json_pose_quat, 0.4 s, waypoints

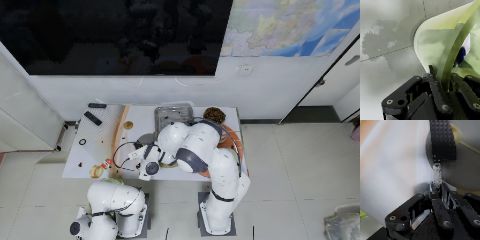R 276 191 568, 42 25 -87, 51 -86 0, 17. L 2 519 232, 31 -10 -94, 92 -19 33, 20. Camera -164 -10 1797, 53 -3 -85, -2 -100 2
{"right": {"position": [0.276, 0.191, 0.568], "rotation": [0.069, -0.932, -0.257, -0.246], "gripper": 0.017}, "left": {"position": [0.002, 0.519, 0.232], "rotation": [0.140, 0.767, 0.619, 0.091], "gripper": 0.020}}

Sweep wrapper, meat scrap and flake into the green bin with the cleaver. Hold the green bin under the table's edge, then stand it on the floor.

{"right": {"position": [0.291, 0.213, 0.619], "rotation": [0.073, -0.947, -0.220, -0.224], "gripper": 0.000}, "left": {"position": [0.003, 0.519, 0.242], "gripper": 0.000}}
